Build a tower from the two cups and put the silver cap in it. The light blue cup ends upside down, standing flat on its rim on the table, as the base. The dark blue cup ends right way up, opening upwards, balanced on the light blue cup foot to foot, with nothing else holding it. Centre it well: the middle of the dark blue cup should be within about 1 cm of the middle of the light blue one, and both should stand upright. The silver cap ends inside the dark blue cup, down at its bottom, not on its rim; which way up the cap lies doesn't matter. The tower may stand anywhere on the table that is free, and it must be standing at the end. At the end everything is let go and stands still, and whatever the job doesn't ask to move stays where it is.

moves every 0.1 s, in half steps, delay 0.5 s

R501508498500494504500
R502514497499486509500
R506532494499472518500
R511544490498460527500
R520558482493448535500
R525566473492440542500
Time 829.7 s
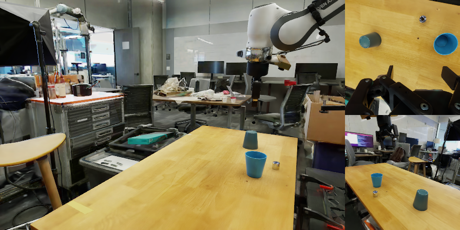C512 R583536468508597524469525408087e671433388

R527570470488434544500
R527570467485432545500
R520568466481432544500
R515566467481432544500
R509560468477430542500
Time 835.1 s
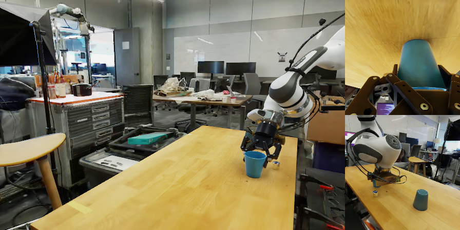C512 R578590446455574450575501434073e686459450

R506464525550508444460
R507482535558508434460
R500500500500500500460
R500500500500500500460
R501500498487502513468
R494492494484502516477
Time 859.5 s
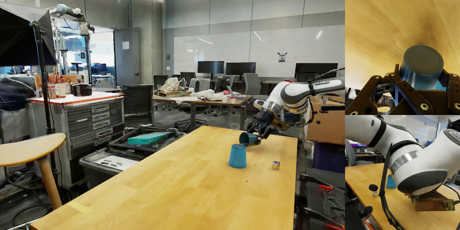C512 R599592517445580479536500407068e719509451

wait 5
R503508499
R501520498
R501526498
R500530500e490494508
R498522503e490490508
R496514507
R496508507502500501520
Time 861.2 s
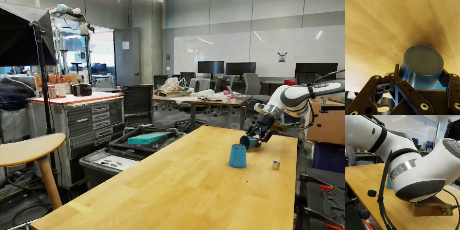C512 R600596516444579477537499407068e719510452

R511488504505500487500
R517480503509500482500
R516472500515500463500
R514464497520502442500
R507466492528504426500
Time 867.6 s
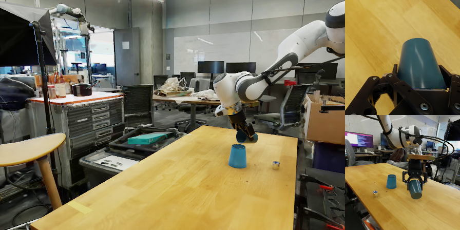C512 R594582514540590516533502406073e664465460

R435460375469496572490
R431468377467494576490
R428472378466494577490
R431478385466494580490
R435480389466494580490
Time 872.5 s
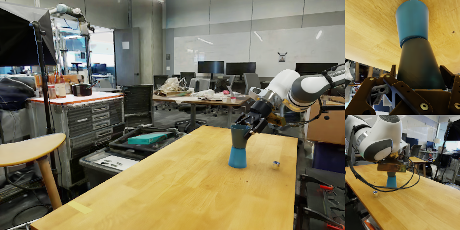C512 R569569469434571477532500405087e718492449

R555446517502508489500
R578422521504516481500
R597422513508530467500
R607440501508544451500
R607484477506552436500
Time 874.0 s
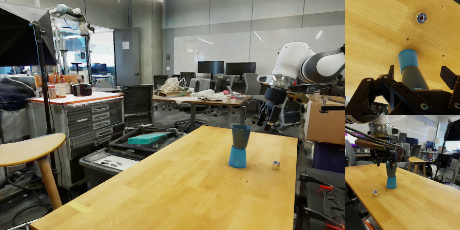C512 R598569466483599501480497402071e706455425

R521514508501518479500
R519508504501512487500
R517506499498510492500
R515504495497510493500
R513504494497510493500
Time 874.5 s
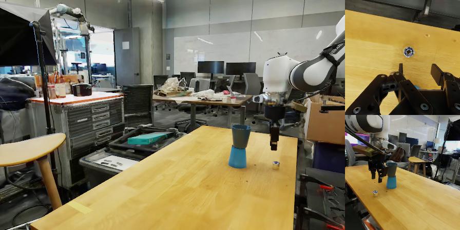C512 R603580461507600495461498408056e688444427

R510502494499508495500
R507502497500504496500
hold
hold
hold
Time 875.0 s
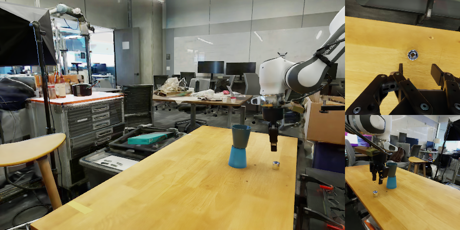C512 R605581462511599495458500409056e683442427

hold
hold
hold
hold
R500512500
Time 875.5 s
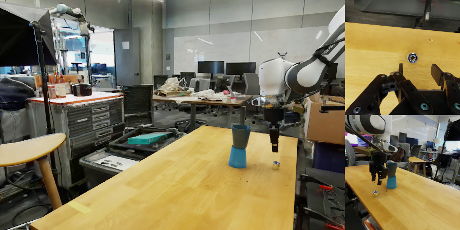C512 R606581462513599494456501410056e681441427

R503526499
R505550499
R505568499
R508572498
R510566499
R509554501
R508546502
R505530503
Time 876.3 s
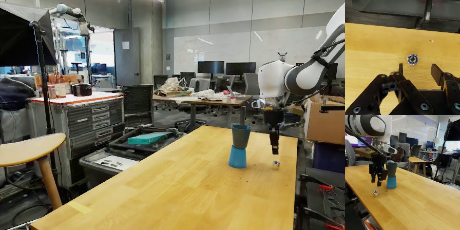C512 R606586461513599493456500410056e677441429

R502518504
R501510505
R500508507
R501508505504498505460
R500508504504498505460
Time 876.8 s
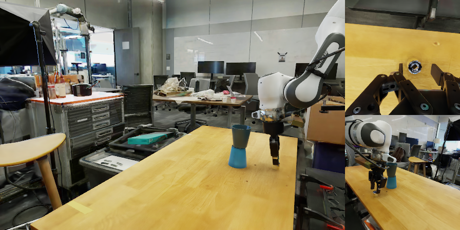C512 R607595460515599493456500410056e668441432

R501506503502498504460
R502504497501500503460
R501504494499500502466
R501502494499500502473
R501502494499500502473
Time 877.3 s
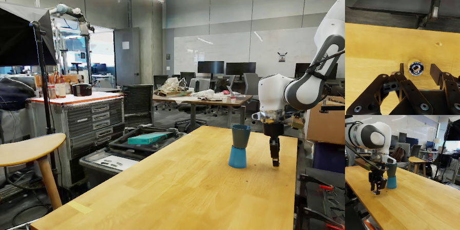C512 R607596461514599494456501410043e667442433

R501502494499500502473
R501482494
R501462494
R498418496
R501384498
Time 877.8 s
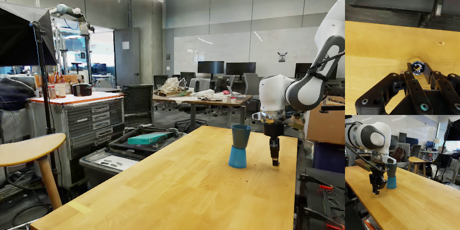C512 R607596461513599495456501410027e669441432

R490350501e637510442
R473326503495498504490
R444314508495498513490
R425312513495500520490
R399332517497500521490
R382352518497500521490e499500502
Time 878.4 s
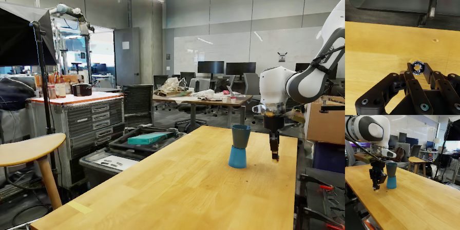C512 R606584462515599498456505410027e675440426

R372398519498498515490e441482505
R368434522498496511490
R396476518
R422504518
R456508516
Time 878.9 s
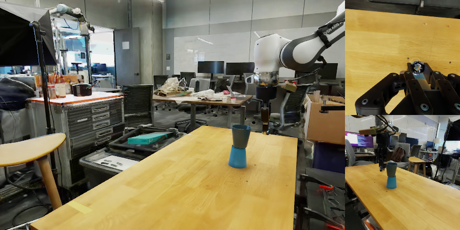C512 R591555466504600501455503411027e687442423

R477502514
R488492509
R491488504495496501490
R493486500492496502490
R492486498492496502490
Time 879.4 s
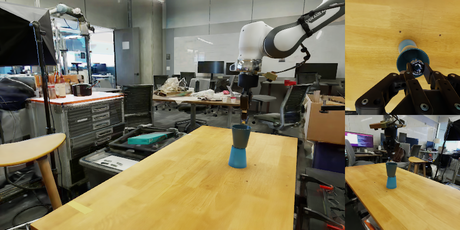C512 R573550469500600502455502411027e678440425

R494488499495496501490
R497492498
R502496497
R505500496
R505500496
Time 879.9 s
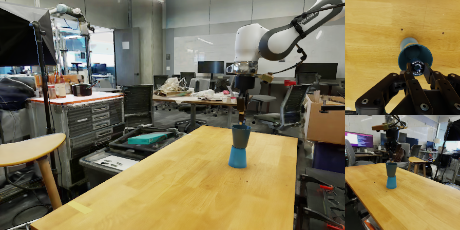C512 R572550470500600502455501411027e673438424

hold
hold
hold
hold
hold
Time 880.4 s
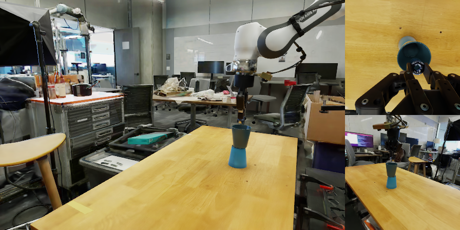C512 R572550470500600500456500410027e673438424

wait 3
R501516503
R501530503
R499552502
R496570502
R495578501
R496580502
R496570502
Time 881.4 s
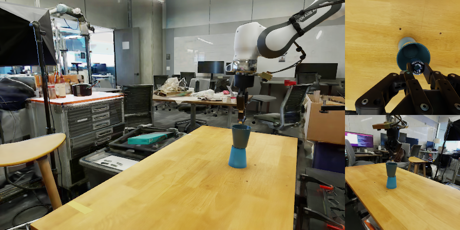C512 R572550470501600500456501410027e671438423

R496560502
R496540502
R496526502
R496518502501498503514
R496514502500498504505
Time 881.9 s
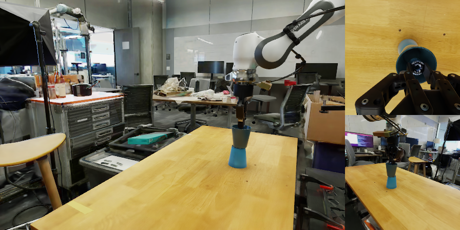C512 R572561470501600499455500411027e665437423

R496512502500498504505
R496508502
R498508499
R499508497
R500496496
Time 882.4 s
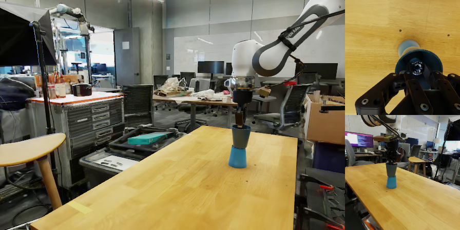C512 R572565470502600500455501411034e660436422

R502482497
R501466498
R503452499
R504442500
R505436503
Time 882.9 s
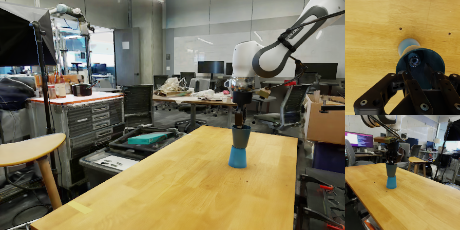C512 R572566470500600500456500410031e660436422

R507412504
R509390505
R509378508
R511374509503506499500e581512501
R514394511504506500540e566510499
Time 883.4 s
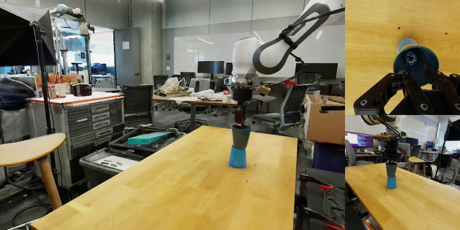C512 R570561469500600500457500410031e663436422

R517414510505506499540
R517444510505506499540
R518464509505506496540
R519476511505506496536
R519480511505508496527
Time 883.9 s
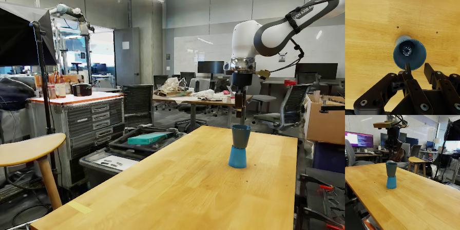C512 R569544469499600498459498409034e671437422

R517480510505508496518
R517480510505506496510
R514480511505506496500
R509484508
R505492503
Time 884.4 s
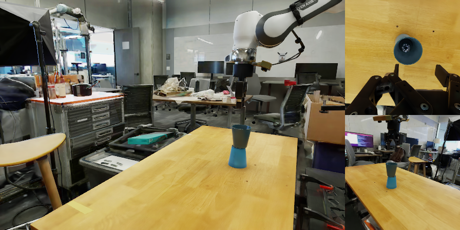C512 R569540469498600498459497409077e675438422

hold
hold
R499504497
R498504499
R498504499
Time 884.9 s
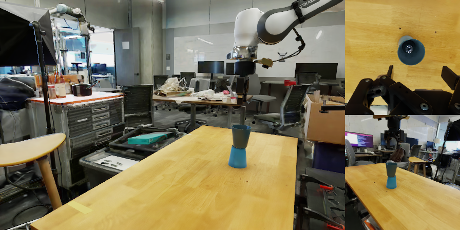C512 R572537470500600500456500410087e676438422

R500504500
R500504500
R500504500
R500504500
R500504500
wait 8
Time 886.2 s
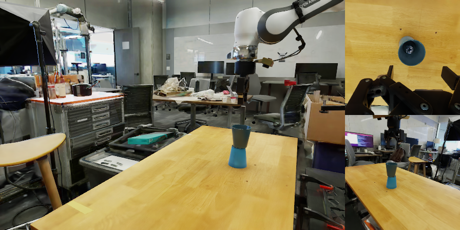C512 R572537470501600500456501410087e677438422

hold
hold
hold
hold
hold
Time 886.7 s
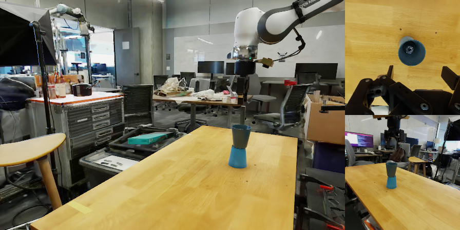C512 R572537470501600500456501410087e677438422

hold
hold
hold
hold
hold
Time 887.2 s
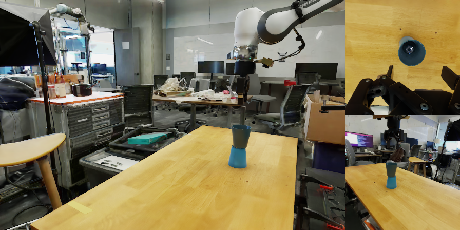C512 R572537470501600500456501410087e677438422

done
